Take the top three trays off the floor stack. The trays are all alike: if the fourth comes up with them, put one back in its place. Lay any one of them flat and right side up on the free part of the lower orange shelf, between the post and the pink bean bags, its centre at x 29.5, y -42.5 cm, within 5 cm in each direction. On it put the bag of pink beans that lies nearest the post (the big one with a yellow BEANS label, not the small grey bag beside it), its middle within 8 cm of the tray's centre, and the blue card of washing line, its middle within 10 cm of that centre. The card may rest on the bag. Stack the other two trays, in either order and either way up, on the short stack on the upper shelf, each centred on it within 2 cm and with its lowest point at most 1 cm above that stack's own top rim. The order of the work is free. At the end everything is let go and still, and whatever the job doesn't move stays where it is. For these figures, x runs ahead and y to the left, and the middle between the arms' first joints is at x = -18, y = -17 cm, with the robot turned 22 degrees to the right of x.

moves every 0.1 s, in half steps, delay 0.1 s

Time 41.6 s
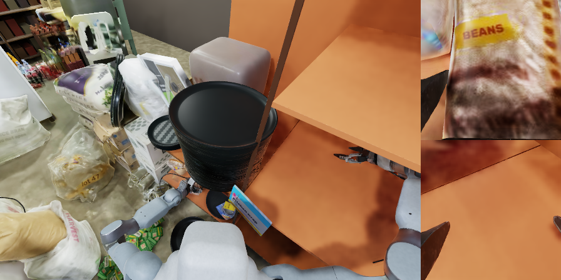C548 R654676396464559572591506541102e628649270 L484813432548556567581499442101e391744317

L500500500498500502460
L500496500498500502460
L505472488500500500460
L508450481500500500460
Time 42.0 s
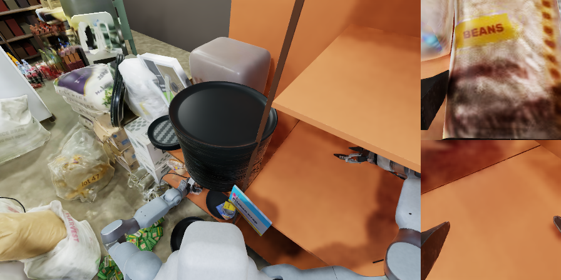C548 R654676396464559572591506541102e628649270 L484813432548557567582499442095e390744317

L514432477
L521418482504502496490
L517438493504502496490
L510464503
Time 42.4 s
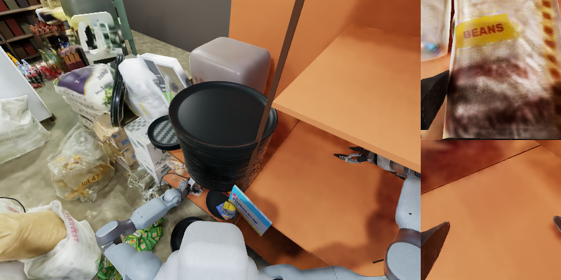C548 R654676396464559572591506541102e628649270 L485805427548559566581499442095e387741315

L504480506
L504482506
L504482506
L504482506
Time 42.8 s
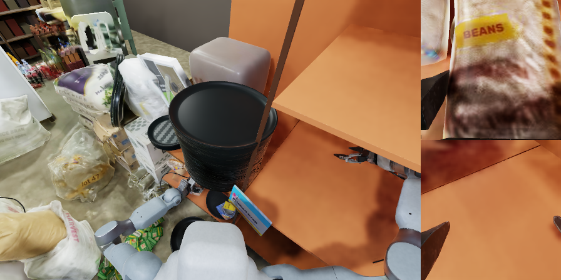C548 R654676396464559572591506541102e628649270 L486804426548558566581499442095e387741315

L502486506
L502490504
L502496502
hold
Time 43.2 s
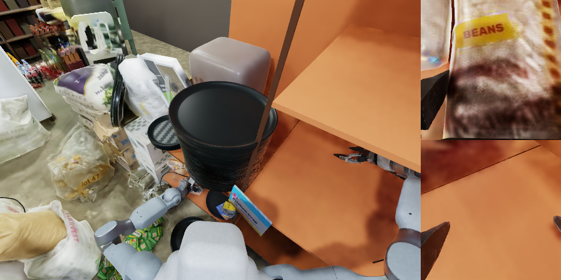C548 R654676396464559572591506541102e628649270 L486802427548557566581499442095e387741315

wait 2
L527500486500506502490
L552502472498512504490
L557502468496514504490
L559502466496514504490
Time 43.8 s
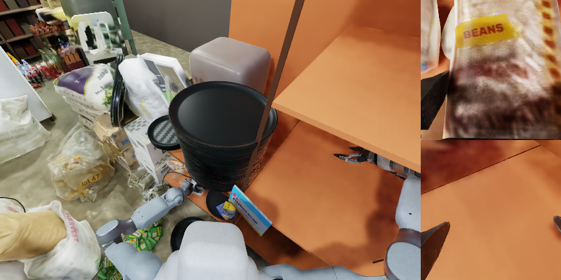C548 R654676396464559572591506541102e628649270 L491802424550559563579499438095e388741316

L559504468496514506490
L554504470496512504490e512490527
L557506466496512504490e512486529
L557508462496514506490
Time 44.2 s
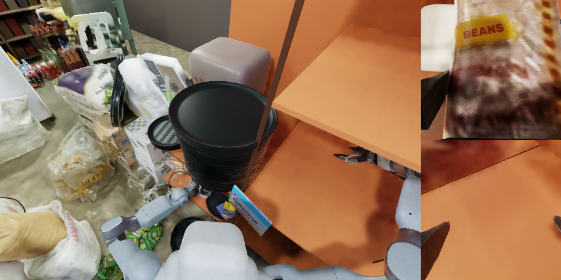C548 R654676396464559572591506541102e628649270 L502801419554561558574500432095e391741321

L553508464496514504490
L555514460494514504490
L553518464494514506490e522488532
L542516471496510504490e516482531
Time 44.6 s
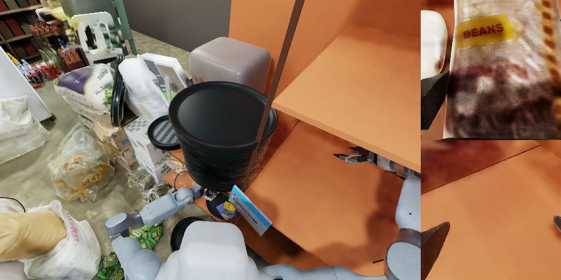C548 R654676396464559572591506541102e628649270 L512802413557564552567500426095e394740325

L527518482498508504490
L525522486498506504490
L521520486
L511524491e507488515
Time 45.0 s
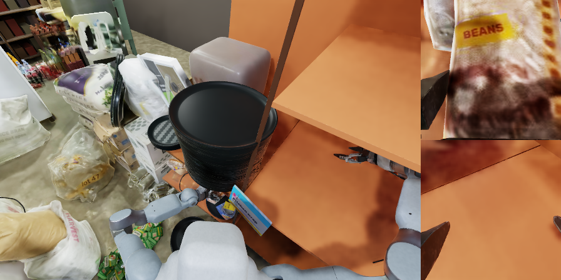C548 R654676396464559572591506541102e628649270 L519805409559566547563499423095e397738330

L500530496e503484514
L500532496
L500526498
L500522498
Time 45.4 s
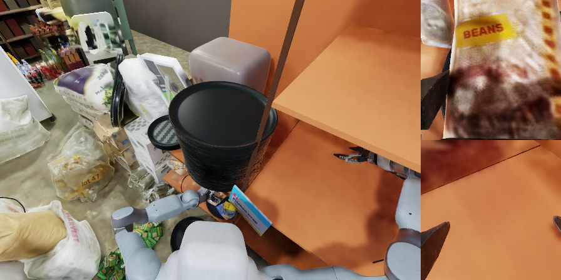C548 R654676396464559572591506541102e628649270 L520809409558566547563499422095e398737331

L498524498
L500526494e503492508
L500524494e503490510
L498520496
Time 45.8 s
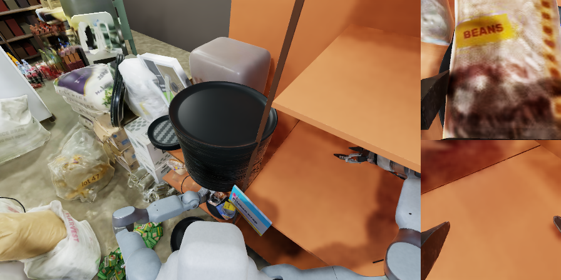C548 R654676396464559572591506541102e628649270 L520811409559566547563499423095e399737332

L498516494498502502514
L496514494498502502508
L496512494498502502507
L496510498
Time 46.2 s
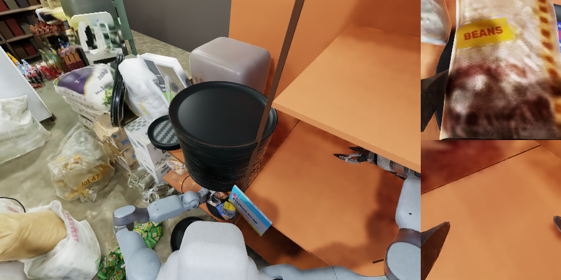C548 R654676396464559572591506541102e628649270 L521812409559566547562499422101e399736333

L494512498
L494512498
L494508498
L496506500
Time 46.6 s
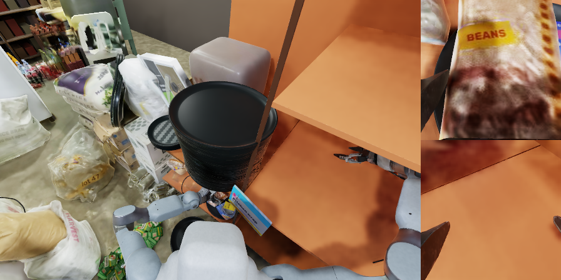C548 R654676396464559572591506541102e628649270 L521812409559566546562499422102e400736333

L498506500
L498504500
L498504500
hold
L490470493
L481436486
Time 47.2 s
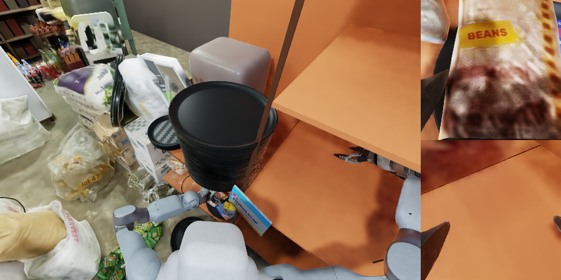C548 R654676396464559572591506541102e628649270 L520813408559567546562499422102e399735333

L474428472508506499500
L477436460516512497500
L471474436520516500490
L469490427522518502490e447470458
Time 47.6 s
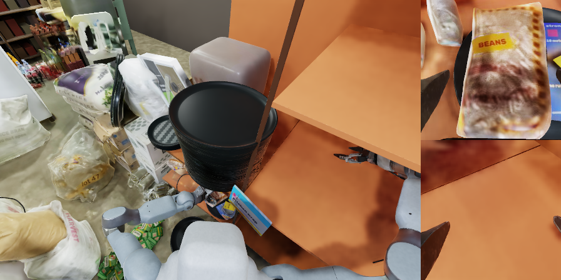C548 R654676396464559572591506541102e628649270 L513802404560563549559507420101e390730328

L477504432514516501492e461476465
L477502436516518501491
L471496436522518500493
L471506436516514501495
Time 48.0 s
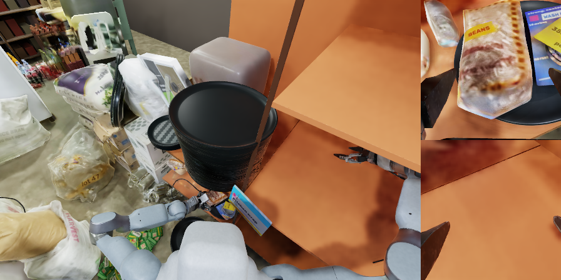C548 R654676396464559572591506541102e628649270 L506801394565556552550521416089e381725320

L473506434516516501492
L471498434520518502493
L469506439514514501495
L473504440516516499491
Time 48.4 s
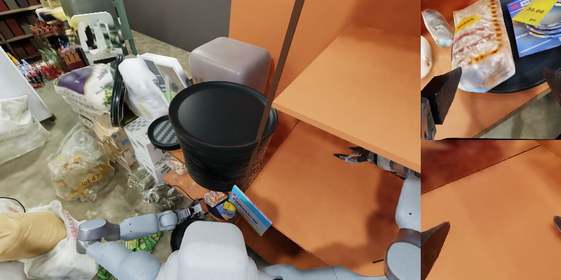C548 R654676396464559572591506541102e628649270 L499802383569550552540534415081e374720311

L469500437522518502492
L468508441516514503495
L473504440514514501492
L467500437520516500493
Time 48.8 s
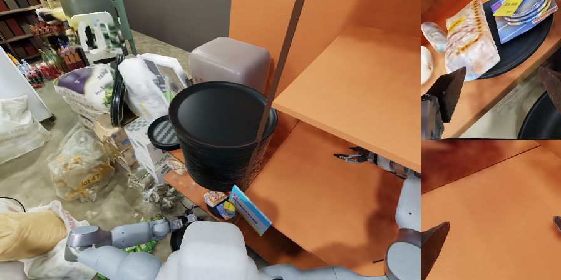C548 R654676396464559572591506541102e628649270 L492802372574544551530547417072e370716303

L468504443516514501495
L468506441516514501492
L464502441520516502493
L464510445514512503495
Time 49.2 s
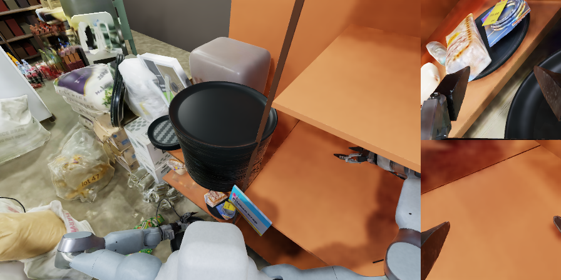C548 R654676396464559572591506541102e628649270 L486801361580537548520560422063e367712297

L464508449516512501492
L462504443522516502492
L462512449516512503494
L462512451516512501492
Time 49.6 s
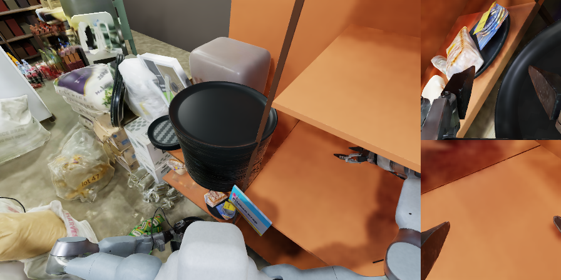C548 R654676396464559572591506541102e628649270 L478803351584531545511571430054e365708292

L460508445522516502493
L461514455516512503495
L461514455518510503494
L458512449524514502495
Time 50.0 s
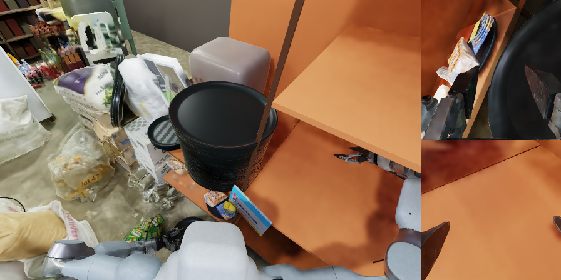C548 R654676396464559572591506541102e628649270 L471804342588526541504580441047e364707289

L461518455516512503500
L459518459516510503495
L458514453524514502495
L461520457518510503500
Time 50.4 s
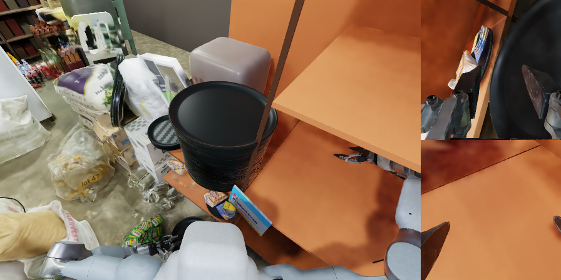C548 R654676396464559572591506541102e628649270 L463806333591521536498589455041e364707288

L461520461518510503494
L458518453524514502495
L461520463518510503500
L463522463516510503495
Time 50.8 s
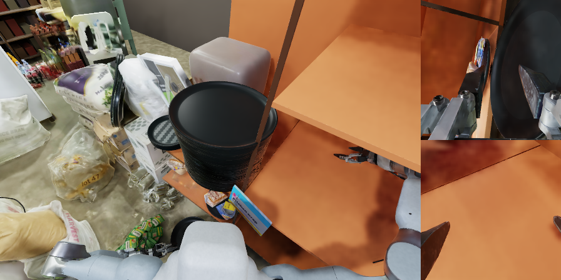C548 R654676396464559572591506541102e628649270 L454809324593517531493595470035e364709289

L465516461520512502500
L463522461518512503500
L478514478510506503500
L485510483508504503495
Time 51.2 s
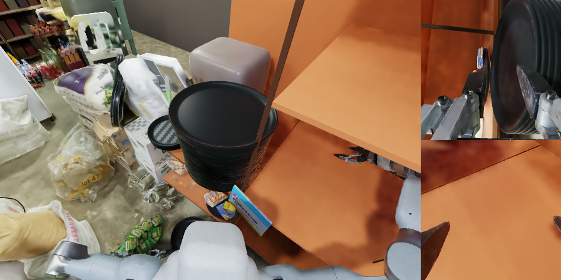C548 R654676396464559572591506541102e628649270 L447812318595515526489598483031e365711290

L485506481508506501495
L484508479508506501500
L487508485508504501500e501510492
L491508485506504500500e501510490
